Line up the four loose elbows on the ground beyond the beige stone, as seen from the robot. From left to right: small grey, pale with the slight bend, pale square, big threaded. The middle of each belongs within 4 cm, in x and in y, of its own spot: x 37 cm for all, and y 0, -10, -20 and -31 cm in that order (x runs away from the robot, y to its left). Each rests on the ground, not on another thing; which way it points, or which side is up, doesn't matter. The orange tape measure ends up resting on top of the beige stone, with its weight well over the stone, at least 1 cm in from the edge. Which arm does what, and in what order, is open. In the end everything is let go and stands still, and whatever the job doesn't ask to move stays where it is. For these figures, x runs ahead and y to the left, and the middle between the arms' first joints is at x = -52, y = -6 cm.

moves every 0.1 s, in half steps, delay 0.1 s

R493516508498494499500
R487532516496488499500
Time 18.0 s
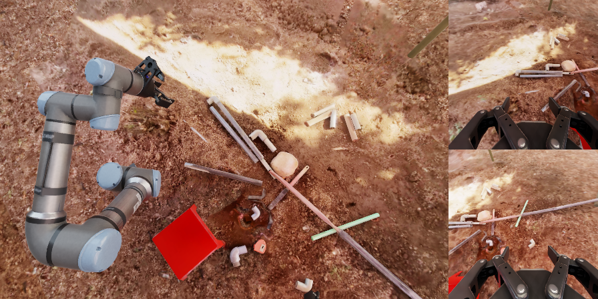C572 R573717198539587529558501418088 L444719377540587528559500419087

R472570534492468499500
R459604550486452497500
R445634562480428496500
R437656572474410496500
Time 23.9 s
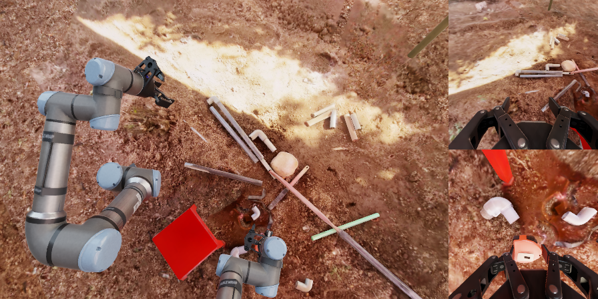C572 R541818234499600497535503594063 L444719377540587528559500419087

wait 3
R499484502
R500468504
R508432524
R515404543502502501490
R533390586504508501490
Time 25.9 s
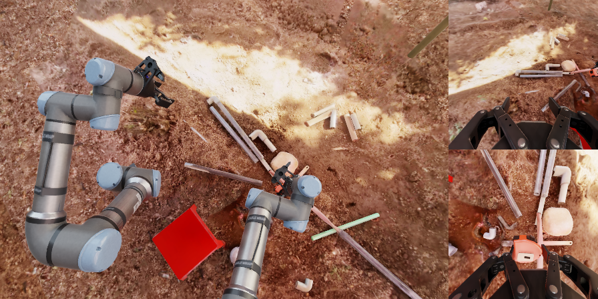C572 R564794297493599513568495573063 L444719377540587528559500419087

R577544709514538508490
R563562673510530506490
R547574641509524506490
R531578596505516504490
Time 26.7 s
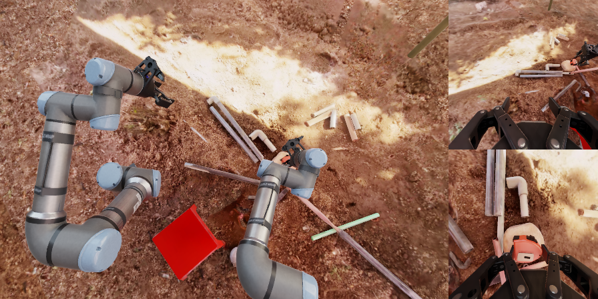C572 R577807334492597523584494554063 L444719377540587528559500419087

R499524504
R497516501500500500520
R496510500499500502520
R496508499497500501520
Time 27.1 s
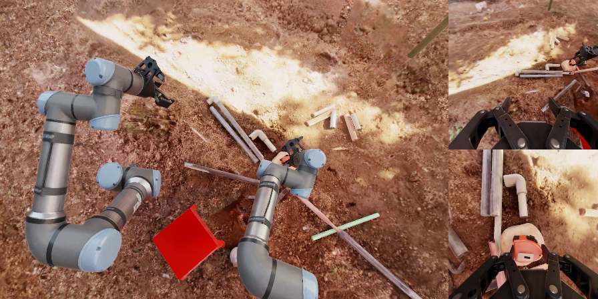C572 R578810335493597524584493554063 L444719377540587528559500419087

R496508499497500501520
R496508499497500501518
R497504501
hold
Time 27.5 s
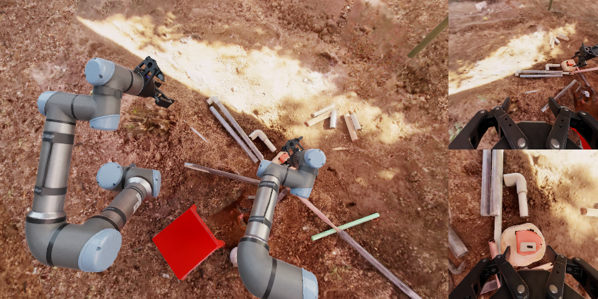C572 R578811335492597523584494554083 L444719377540587528559500419087

hold
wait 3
R498482493
R495468485
R479448451
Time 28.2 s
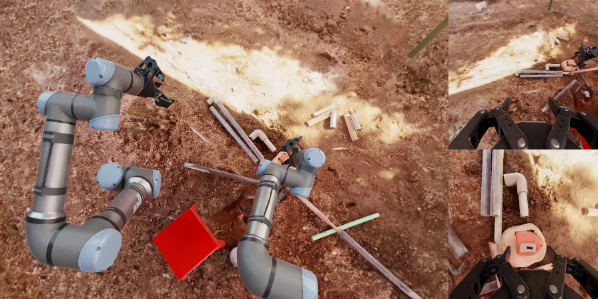C572 R577811335492597523584494554083 L444719377540587528559500419087

R461432418500504500500
R436432374500506500500
R416434342500510500500
R402448317498514499495
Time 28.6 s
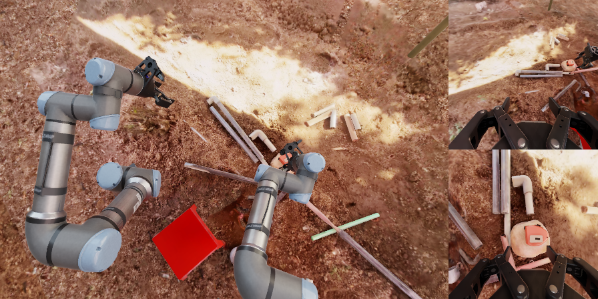C572 R573804326492597523585495553083 L444719377540587528559500419087

R394458301497516501495
R390470295497518501494
R387478290496518500490
R385486289496520500500
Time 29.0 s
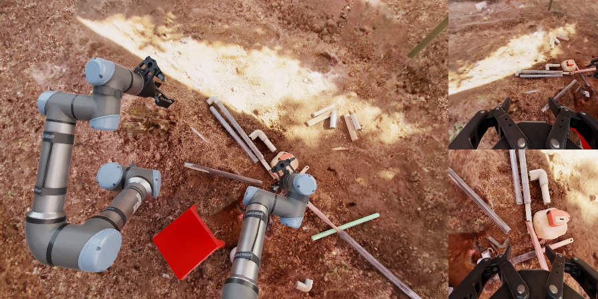C572 R561799304493597522588495548079 L444719377540587528559500419087

R384490287496520500500
R384496287495522502500
R384500287495522502500
R384504288495522502500
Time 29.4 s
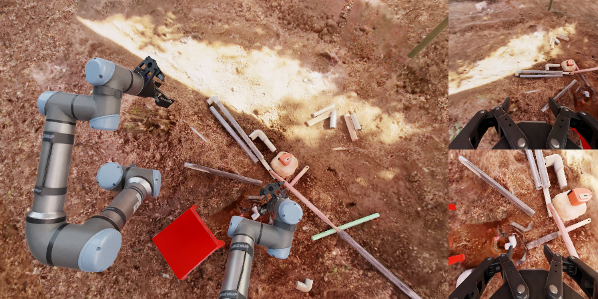C572 R546797279494598520592497540073 L444719377540587528559500419087

R384508288495522502500
R384514288497520501500
R385520289497520501500
R385532291497520501495
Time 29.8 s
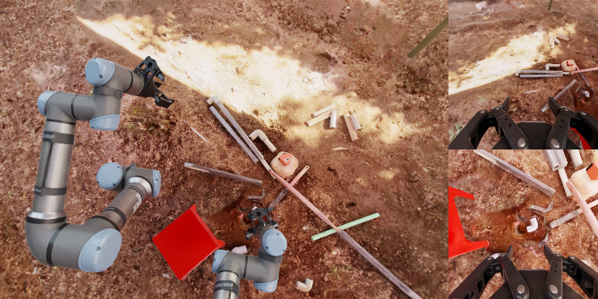C572 R532797253495598519595499532073 L444719377540587528559500419087

R386542294497518501495
R397560315497516501494
R408576337497512501490
R433580381497510501500
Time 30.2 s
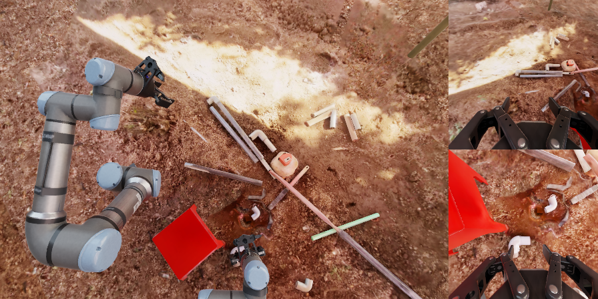C572 R519800232496598518597499525069 L444719377540587528559500419087

R454578420497506501500
R475558454
R486538475
R494522487
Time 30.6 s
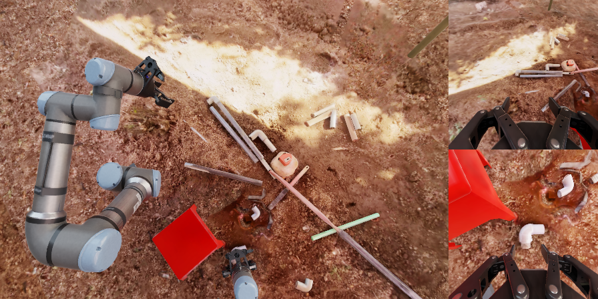C572 R511810218496598517598500521063 L444719377540587528559500419087

R498512493
R500506496
R501504498
hold
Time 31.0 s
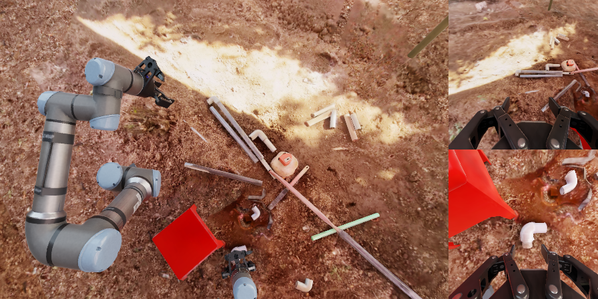C572 R511812217496598517598500521063 L444719377540587528559500419087

hold
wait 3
R499512502
R499526504
R499550508
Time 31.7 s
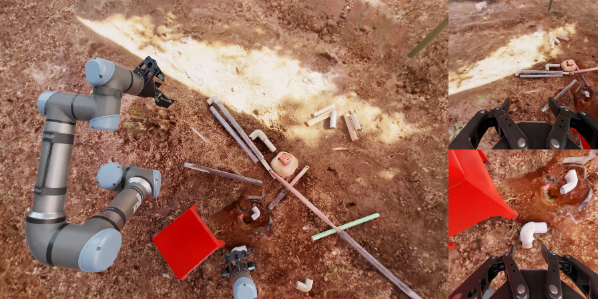C572 R511813217496598517598500521063 L444719377540587528559500419087

R497572512
R497574514
R497572512
R498560510
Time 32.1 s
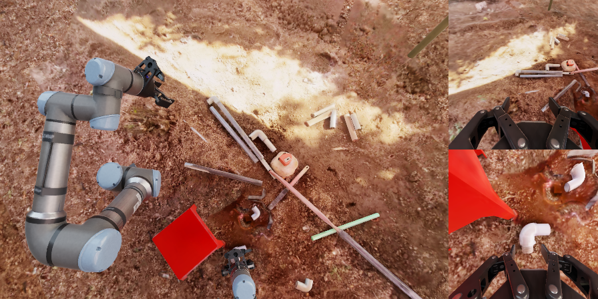C572 R510820218496598517598500521063 L444719377540587528559500419087

R497550507
R499532504
R499518502
R499508502500502500460
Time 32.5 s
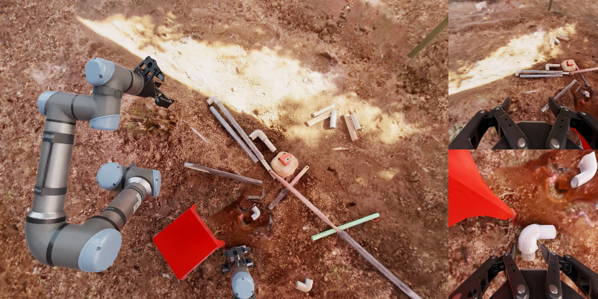C572 R510826219496598517598500521063 L444719377540587528559500419087

R500502500500502500460
R500498500500502500460
hold
R500496500500500500460
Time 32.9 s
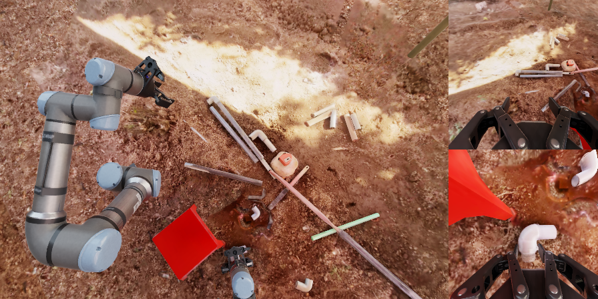C572 R510827219496598517598500520043 L444719377540587528559500419087

R499494502500500500464
R501476498500500500466
R500456496500500500466
R501432492500500500466
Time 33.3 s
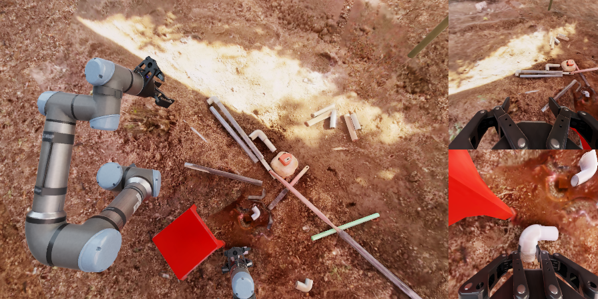C572 R510826219496599517598500520035 L444719377540587528559500419087

R503414488
R503428488
R501448492
R502470494
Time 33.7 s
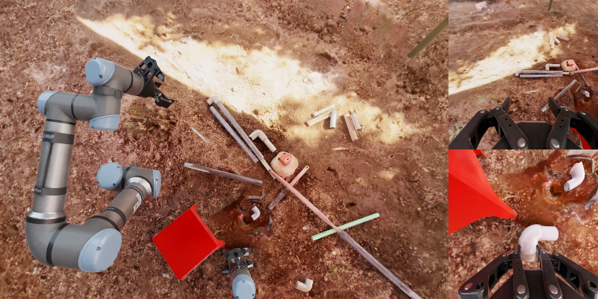C572 R510818218496599517598500520035 L444719377540587528559500419087

R501484498
R500492500
R500496500
R499498502
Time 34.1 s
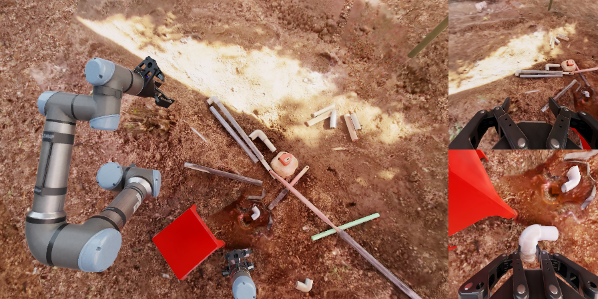C572 R511815217496599517598500520035 L444719377540587528559500419087

R499498502
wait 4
R504484500
R506468500
R533438515
R555414528
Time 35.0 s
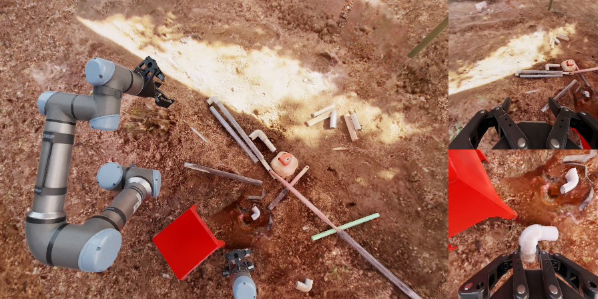C572 R511813217496599517598500520035 L444719377540587528559500419087

R598406556500504500490
R631406577499506497490
R659420597499508497490
R678434609497510497490
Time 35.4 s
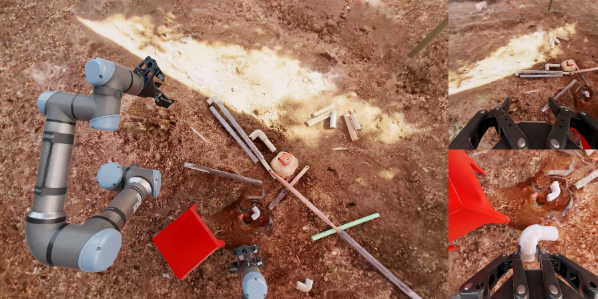C572 R521802223497599517598500519035 L444719377540587528559500419087

R690452618496510499490
R697464623496512499490
R700476624494512498490
R700484624494514498490
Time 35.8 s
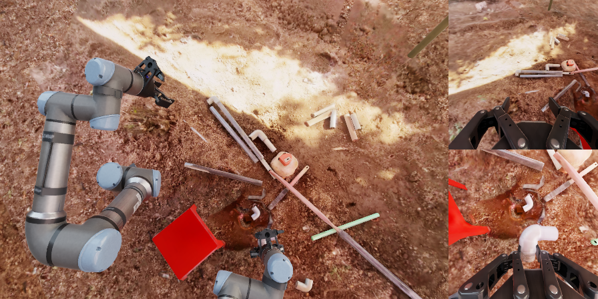C572 R542795238499599516599499515035 L444719377540587528559500419087

R700490626494514498490
R700494626494516498490
R700498626494516498490
R700502626494516498490
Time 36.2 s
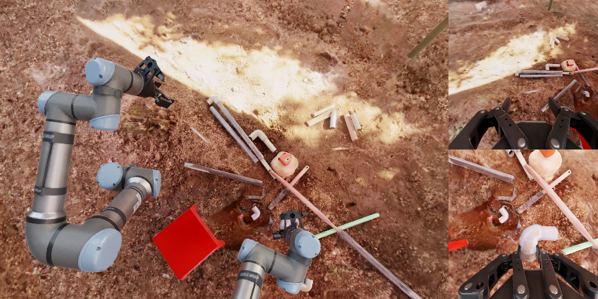C572 R566793253500599514600498509035 L444719377540587528559500419087

R700506626494516498490
R700512626495516496490
R700518626495516496490
R698522625495516496490
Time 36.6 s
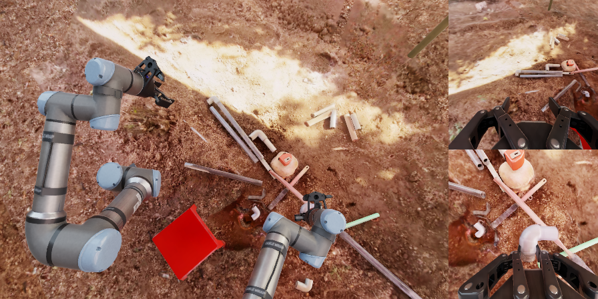C572 R590793269502599512600497503035 L444719377540587528559500419087

R696532625494516498490
R696538625494514498490
R693554621494514498490
R689568620494514498490
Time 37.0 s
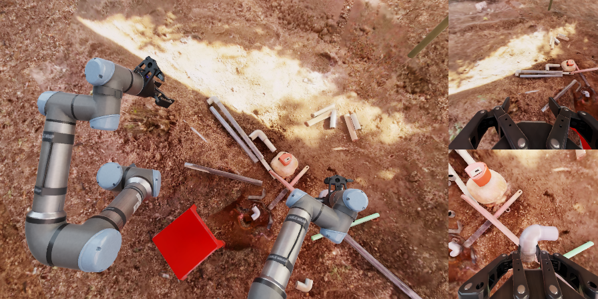C572 R613796285504599509600496496035 L444719377540587528559500419087

R674594610494512498490
R660616602496512499490
R623628576496508499490
R588634554498508499490
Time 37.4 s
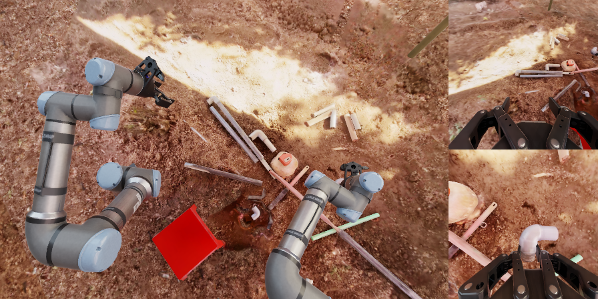C572 R635806299506600507599495491035 L444719377540587528559500419087

R556618533
R532602517
R519576507
R510558502
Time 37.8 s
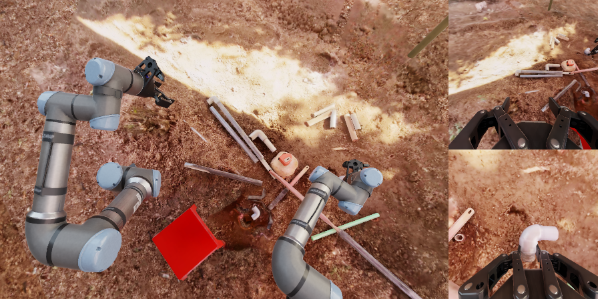C572 R643821304506600506599495489035 L444719377540587528559500419087

R504538500
R503524499
R501514498498500499520
R501508498498500499520
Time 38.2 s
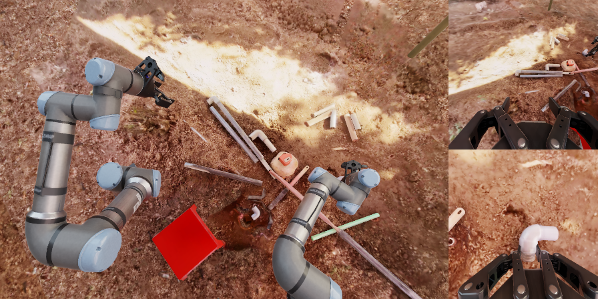C572 R644825305506600507599494489035 L444719377540587528559500419087

R501506498498500499520
R499504497500500500520
R498502499500500500517
hold
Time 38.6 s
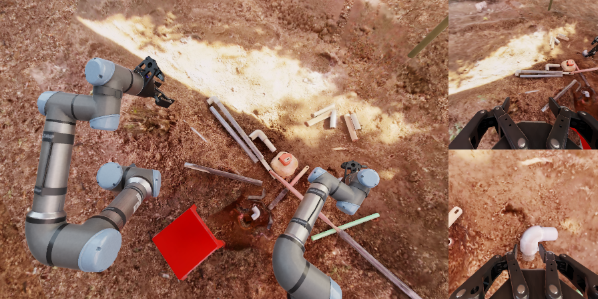C572 R644826304507600506599494489054 L444719377540587528559500419087

hold
hold
hold
R502496501
R502496501
R502496501
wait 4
R499482497
R498466495
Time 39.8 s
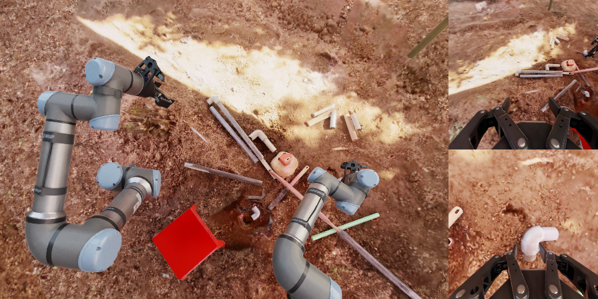C572 R644826305507600506599494489055 L444719377540587528559500419087

R491430479
R482400463
R464382423
R448372387499504502500
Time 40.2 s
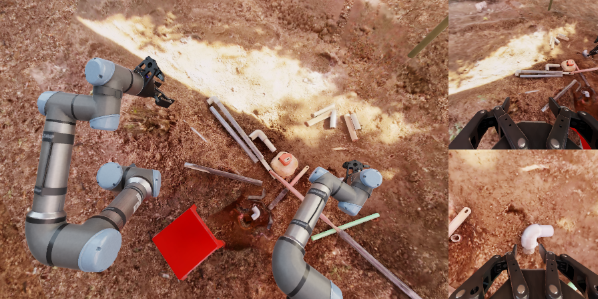C572 R643819303507600507599494489055 L444719377540587528559500419087

R432384351502506501500
R420398327504510501500
R413422307506512502500
R407442295506516502500
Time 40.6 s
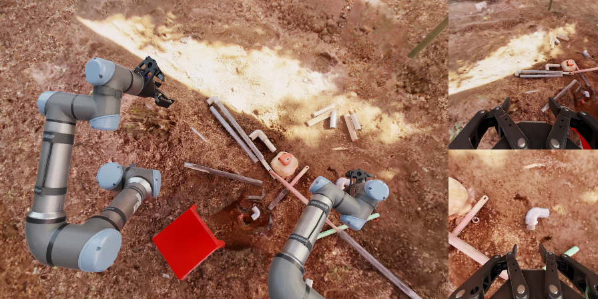C572 R636804287507600507599494487055 L444719377540587528559500419087

R403462288506516502500
R402476285506518502500
R400488284507518503500
R401496282507520503500
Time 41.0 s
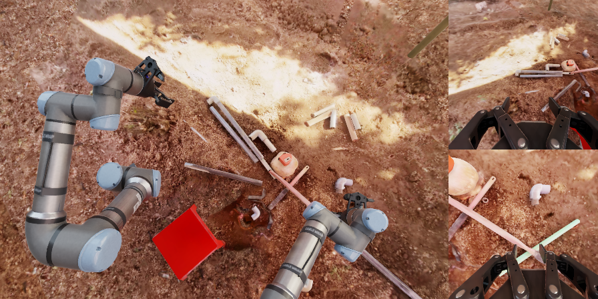C572 R625797262506599509598495480055 L444719377540587528559500419087

R401504282507520503500
R401510282507520503500
R400518284507520503500
R400524284507518503500
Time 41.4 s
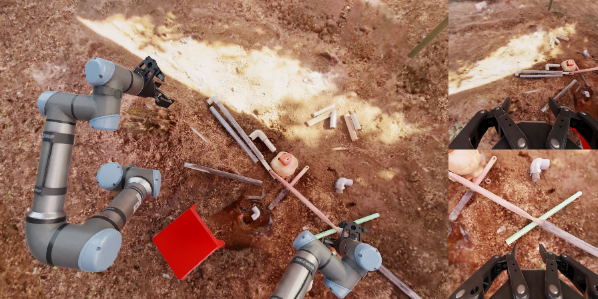C572 R614797237506599512596497472055 L444719377540587528559500419087

R401536287506518502500
R403548289506516500500
R415568314504514501504
R424586339504512501500
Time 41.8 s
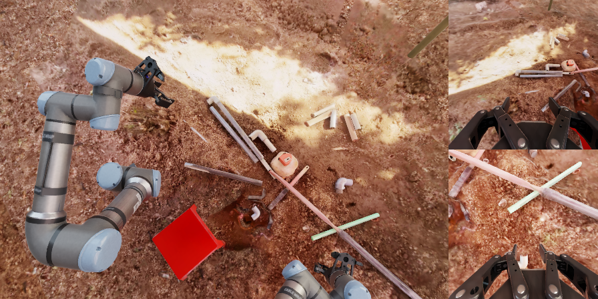C572 R604799214507599514594499466055 L444719377540587528559500419087

R444588385504508501500
R461584424502506501500
R476562456
R485542477
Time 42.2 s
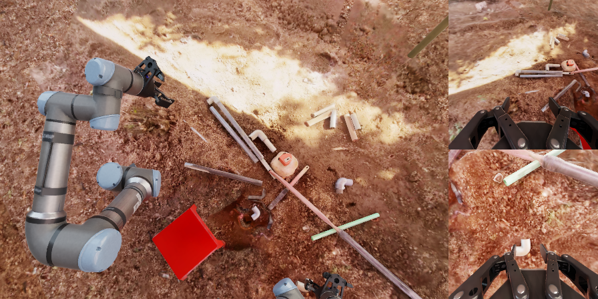C572 R596810196507598516592499461059 L444719377540587528559500419087

R492526488
R494516493
R495510496
R495508496
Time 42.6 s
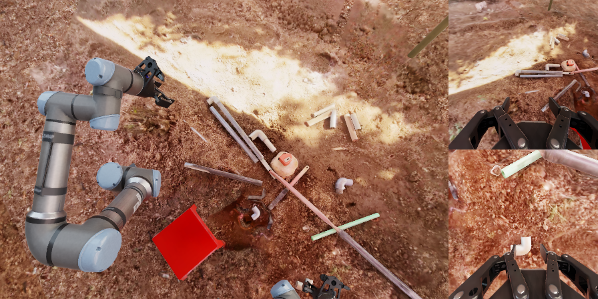C572 R595813194508598516592499461059 L444719377540587528559500419087

R497506497
R499504497
hold
hold
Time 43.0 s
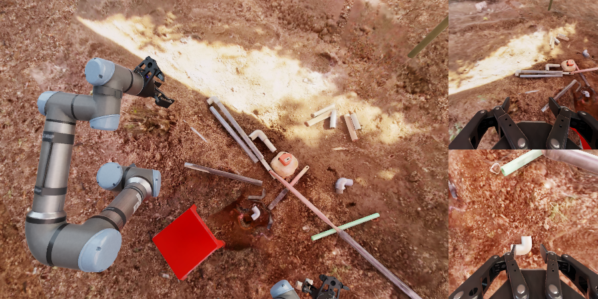C572 R594814194507598516592500461059 L444719377540587528559500419087

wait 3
R501512503500498500500
R502526505500496500500
R505552510
R505574515500494500500
R503578514
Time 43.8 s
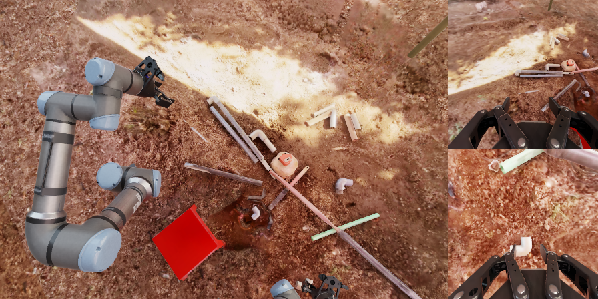C572 R594816194507599516592500461059 L444719377540587528559500419087

R503576514
R502564512
R501552509
R500536506
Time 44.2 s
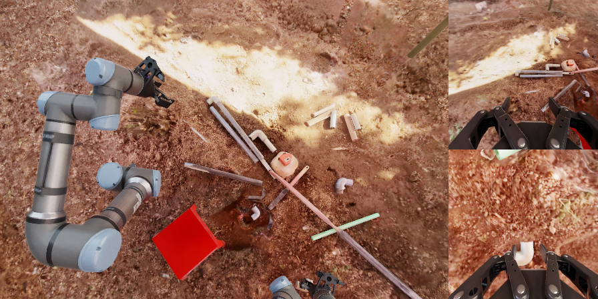C572 R595826195507599516593500463059 L444719377540587528559500419087

R499522504
R499510504502500501460
R499504504502500501460
R499500504500500500460
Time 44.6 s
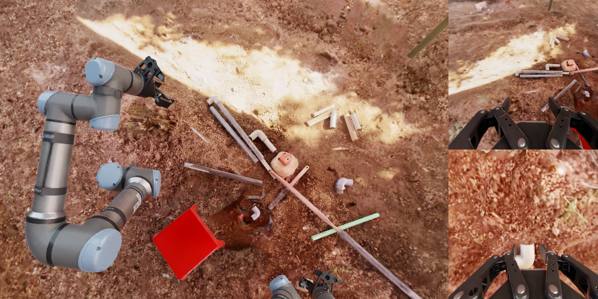C572 R595829196507599516593500463059 L444719377540587528559500419087

R499498502
R500496500500500500460
R500494500500500500470
R498474499500500500472
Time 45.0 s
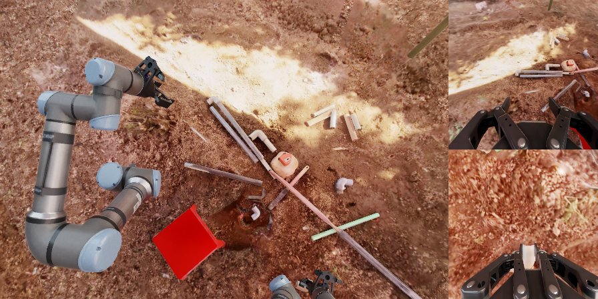C572 R595829196506598516593500463028 L444719377540587528559500419087

R499454497500500500472
R500430496501500498472
R498412493
R500426496
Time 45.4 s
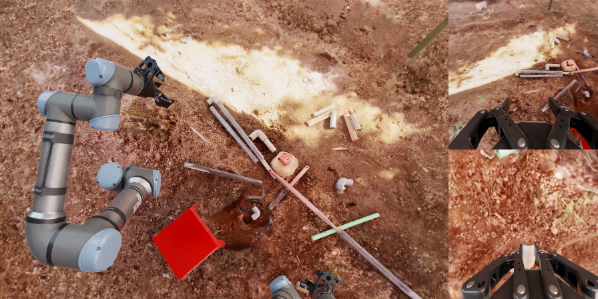C572 R595826196506599516593500463028 L444719377540587528559500419087

R500446496
R501468498
R501482498
R502490501
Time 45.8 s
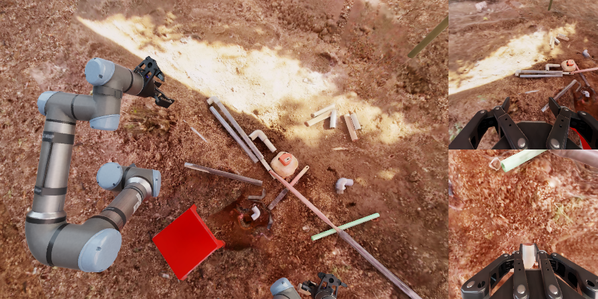C572 R595818195507598516593500463028 L444719377540587528559500419087

R502494501
R502496501
hold
hold
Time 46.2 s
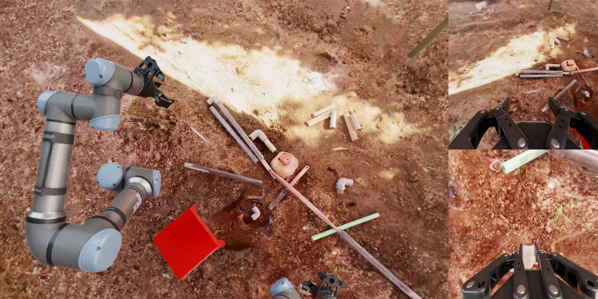C572 R595817195507598516593500463028 L444719377540587528559500419087

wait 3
R501484503
R500468504
R509440532
R516418558
R532410605504502501490
